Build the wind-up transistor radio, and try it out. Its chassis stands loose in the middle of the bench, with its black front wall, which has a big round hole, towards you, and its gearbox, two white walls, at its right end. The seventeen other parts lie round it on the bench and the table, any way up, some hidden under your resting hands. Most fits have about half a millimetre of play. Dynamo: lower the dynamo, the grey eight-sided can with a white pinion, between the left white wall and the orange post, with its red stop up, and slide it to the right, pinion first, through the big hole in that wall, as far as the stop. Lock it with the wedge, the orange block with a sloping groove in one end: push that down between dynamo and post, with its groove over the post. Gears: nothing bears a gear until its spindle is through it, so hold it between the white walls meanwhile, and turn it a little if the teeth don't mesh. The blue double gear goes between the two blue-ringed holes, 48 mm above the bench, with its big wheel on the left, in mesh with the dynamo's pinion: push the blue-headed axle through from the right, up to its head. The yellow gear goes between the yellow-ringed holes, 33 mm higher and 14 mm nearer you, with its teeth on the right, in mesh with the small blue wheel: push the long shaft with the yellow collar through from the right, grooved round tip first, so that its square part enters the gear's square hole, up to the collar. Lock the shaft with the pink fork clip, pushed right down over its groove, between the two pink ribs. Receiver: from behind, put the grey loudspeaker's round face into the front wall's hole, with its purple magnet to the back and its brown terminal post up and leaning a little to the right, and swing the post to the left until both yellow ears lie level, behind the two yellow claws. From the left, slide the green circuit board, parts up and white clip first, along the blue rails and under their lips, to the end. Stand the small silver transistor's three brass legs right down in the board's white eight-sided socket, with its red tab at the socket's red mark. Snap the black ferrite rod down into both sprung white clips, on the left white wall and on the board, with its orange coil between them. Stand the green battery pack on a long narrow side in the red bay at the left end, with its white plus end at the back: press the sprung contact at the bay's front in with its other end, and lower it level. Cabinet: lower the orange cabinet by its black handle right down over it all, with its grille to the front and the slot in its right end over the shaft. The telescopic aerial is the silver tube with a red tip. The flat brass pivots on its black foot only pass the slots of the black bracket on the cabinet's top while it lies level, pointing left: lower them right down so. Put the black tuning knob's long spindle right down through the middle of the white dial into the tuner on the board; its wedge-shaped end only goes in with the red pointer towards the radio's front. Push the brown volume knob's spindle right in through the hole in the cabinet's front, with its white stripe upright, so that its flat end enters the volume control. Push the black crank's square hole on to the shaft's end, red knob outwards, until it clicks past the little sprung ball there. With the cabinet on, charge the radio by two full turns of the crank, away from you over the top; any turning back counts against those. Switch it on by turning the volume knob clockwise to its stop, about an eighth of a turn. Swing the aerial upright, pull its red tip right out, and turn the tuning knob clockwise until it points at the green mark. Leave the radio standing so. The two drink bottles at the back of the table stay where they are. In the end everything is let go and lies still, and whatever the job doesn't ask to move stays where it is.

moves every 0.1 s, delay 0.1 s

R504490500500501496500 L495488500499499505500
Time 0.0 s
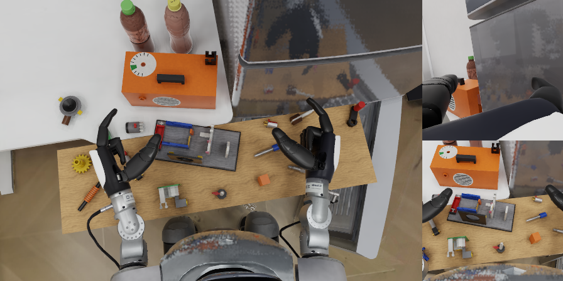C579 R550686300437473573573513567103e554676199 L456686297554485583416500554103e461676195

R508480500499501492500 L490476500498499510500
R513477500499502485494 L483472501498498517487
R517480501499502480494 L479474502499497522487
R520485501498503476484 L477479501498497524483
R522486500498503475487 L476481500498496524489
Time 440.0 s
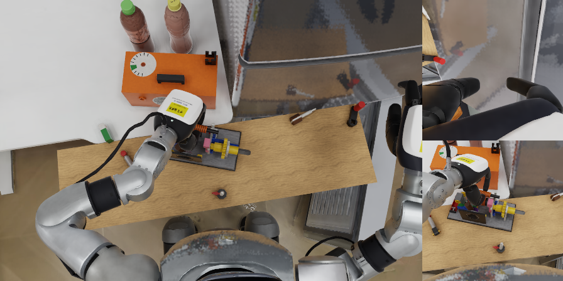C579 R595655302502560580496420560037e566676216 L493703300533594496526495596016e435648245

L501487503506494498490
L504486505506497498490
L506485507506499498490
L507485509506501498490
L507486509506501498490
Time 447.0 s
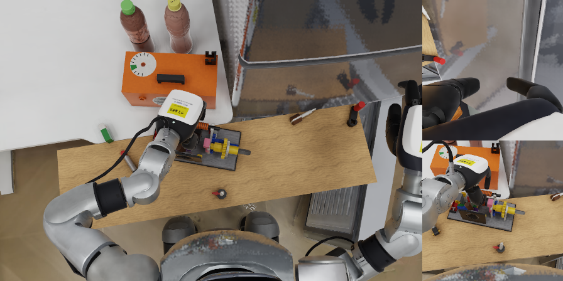C579 R595655302502560580496420560037e566676216 L494702302534594503521489597024e436649246

L491464498499497500500
L485461497498496500500
L473474498498492501522
L465489499498489501522
L460499500498487502513
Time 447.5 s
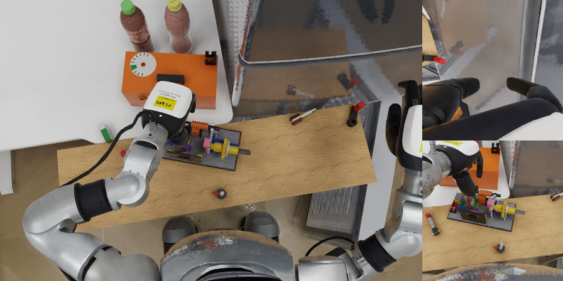C579 R595655302502560580496420560037e566676216 L485690301532595504513491599040e432642243

L473500501498491501505
L473502502499491501527
L469506502499490501527
L458509502499487503515
L471505503500491502505
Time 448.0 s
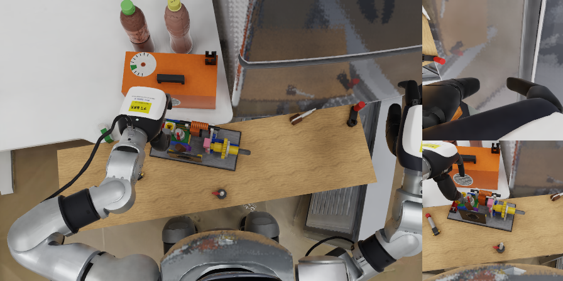C579 R595655302502560580496420560037e566676216 L471693300528596506499494600064e428639237

L469505503500490502509
L464507503499489502509
L456509502498487503506
L469505503499490502500
L469506503499490502500
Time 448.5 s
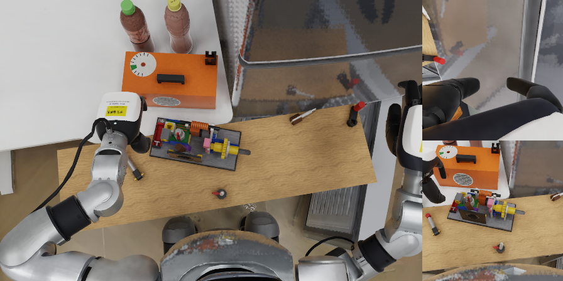C579 R595655302502560580496420560037e566676216 L458696300524597508485495599068e427638232

L464508502499489502500
L454510502499486503500
L466506502500489502500
L467506503500490502500
L462509502499489503500
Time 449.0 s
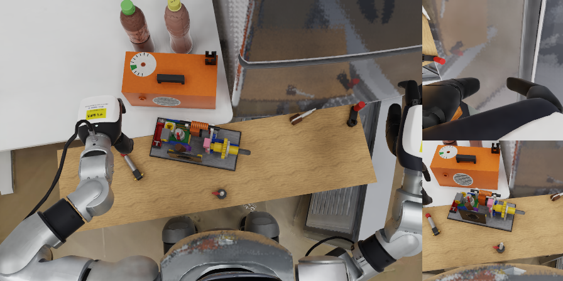C579 R595655302502560580496420560037e566676216 L446699300520597510473496596069e426638230

L454513501498486503500
L465509501499489503500
L472513501499491502500
L476517501499493502500
L475521500499493502500
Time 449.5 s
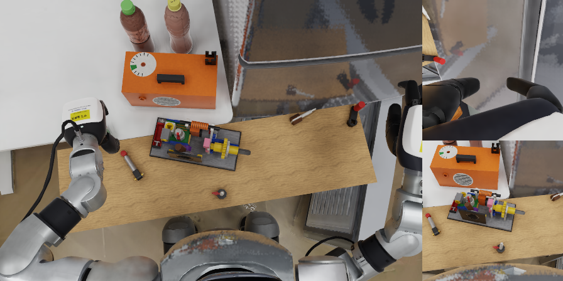C579 R595655302502560580496420560037e566676216 L435705300516598511461496592069e426639229

L476519499499493502500
L480514500500494502500
L485511500500496502500
L489510500500498502500
L491510499
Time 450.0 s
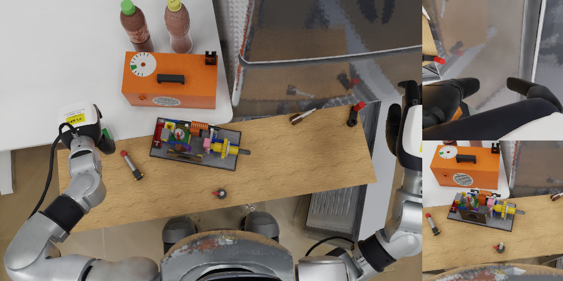C579 R595655302502560580496420560037e566676216 L430711301515598511456496590069e427643230

L492510499
L492509499
L492509499
L492508498
L492505498
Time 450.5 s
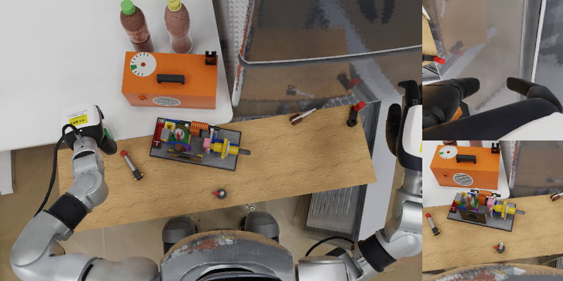C579 R595655302502560580496420560037e566676216 L430715301515598512456496590069e427645231

L492503498
L492502498
L492502498
L492501498
L492501498
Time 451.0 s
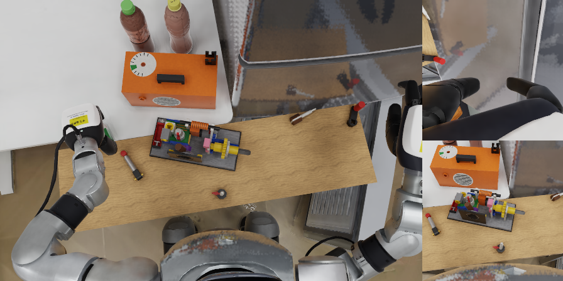C579 R595655302502560580496420560037e566676216 L430715301515598512456496590069e428646231

L494501498
L495500498
L497500499
L498500500
hold
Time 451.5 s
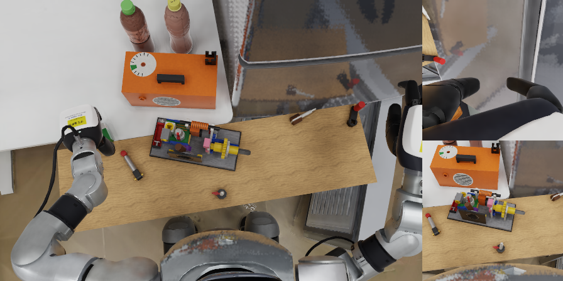C579 R595655302502560580496420560037e566676216 L428716300514598511455496589069e428646231

hold
hold
hold
L501502501
L501505501
L501507501
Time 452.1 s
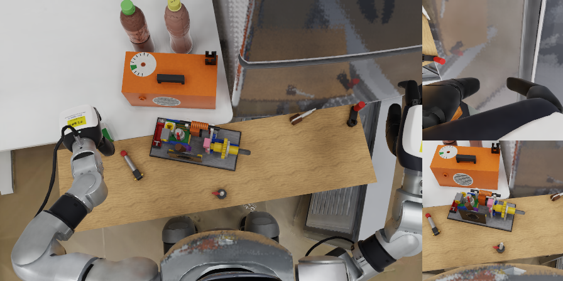C579 R595655302502560580496420560037e566676216 L428716300513598511455496589069e428646231

L501508501
L501506500
L501504499
L501502499
L501502499
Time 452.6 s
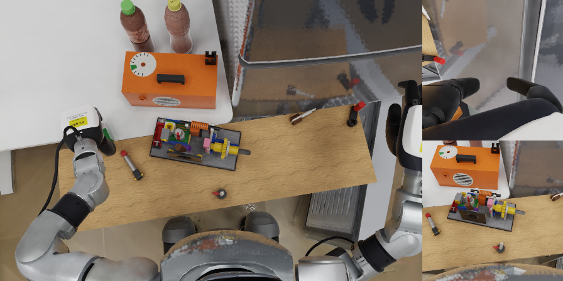C579 R595655302502560580496420560037e566676216 L428718301513598512455496589069e428648231

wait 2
L501501500499500500460
L501501500499500500460
L500500500499500500460
L500500500500500500460
L500500500500500500460
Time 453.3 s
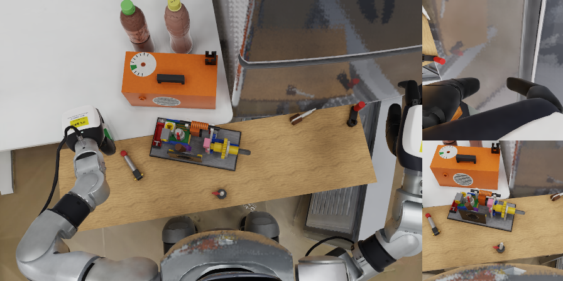C579 R595655302502560580496420560037e566676216 L428719301513598511455496589050e428648231

L500500500500500500460
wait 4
L500495500
L500491500
L507484500501504500490
L516479502503508500490
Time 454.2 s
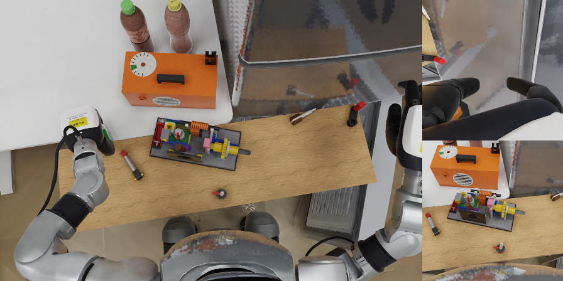C579 R595655302502560580496420560037e566676216 L428717300513599510456497590050e428646231

L527478503505514500490
L535481504506518499490
L539483504506521500490
L541486502505522500490
L541488501504522500490
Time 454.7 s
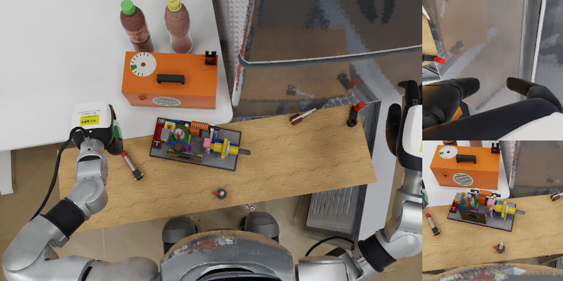C579 R595655302502560580496420560037e566676216 L441710301515598512479492597051e426642229

L540487502505522500490
L529489502504515500490
L525490501503513500490
L523490502503512500490
L524491501503513500490
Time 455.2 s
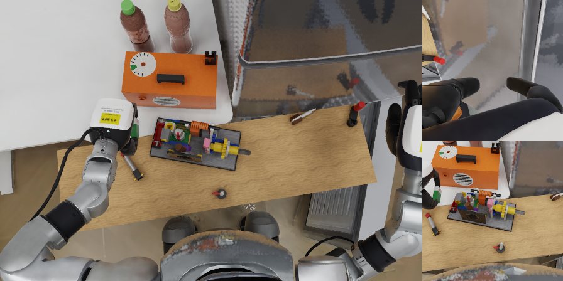C579 R595655302502560580496420560037e566676216 L452706301517598512502487599051e426640229

L520493500502510499490
L517496500502508499490
L515497501501507499490
L515498501502507500490
L514498502502506499490
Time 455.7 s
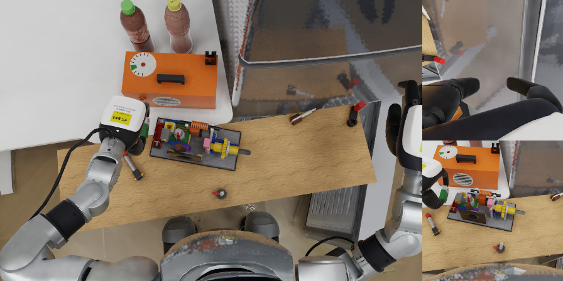C579 R595655302502560580496420560037e566676216 L459705301518598512514486598051e426640230

L512499501501506499490
L512498502501506499490
L511498502502505499490
L508498501501503499490
L506498501
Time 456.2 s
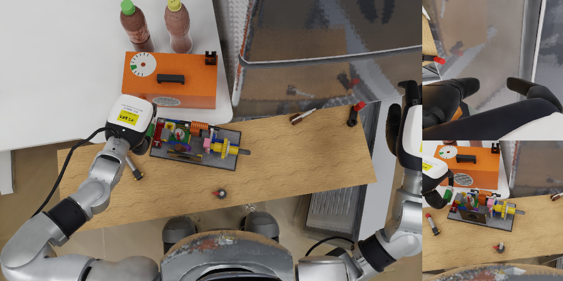C579 R595655302502560580496420560037e566676216 L462706301519598511520485597051e426641230

L505497502
L504497502
L503497502
L504497502
L504497501
L502497502
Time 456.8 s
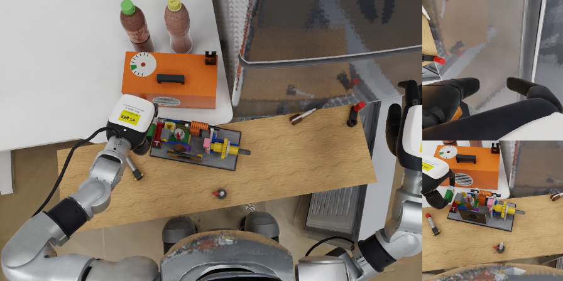C579 R595655302502560580496420560037e566676216 L462706301519598511521485597051e426641230

L502498501
L501498501
hold
hold
hold
